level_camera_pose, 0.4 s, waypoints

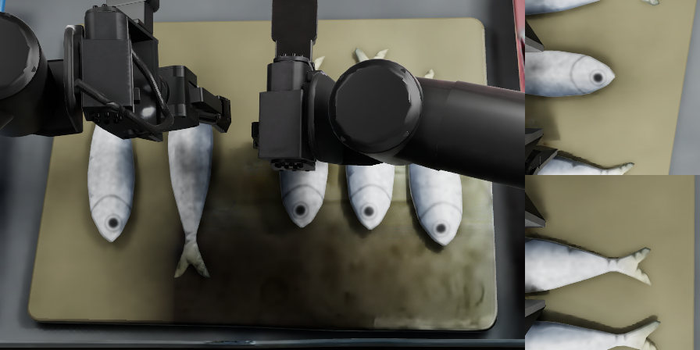R -32 791 293, 1 98 22, 100 0 -4, 68. L -161 741 299, 15 98 11, 99 -16 4, 73. Camera 1624, -10 95 30, 99 10 0
R492698323501598522600500496068 L460685325515598511599484504073

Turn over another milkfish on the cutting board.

R492684324501597522600500495068 L457691327500599511600500503073
